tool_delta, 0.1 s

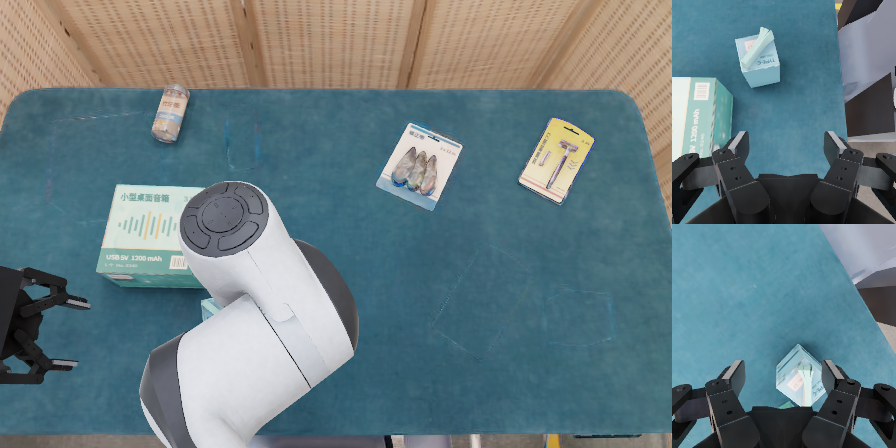R -88 653 125, -2 100 -3, -59 -4 -81, 68. L -348 642 92, 43 91 -1, -2 0 -100, 67. Camera 859, 1 93 37, 100 -1 0

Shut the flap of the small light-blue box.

R521494493500500498501 L500500500500500500501
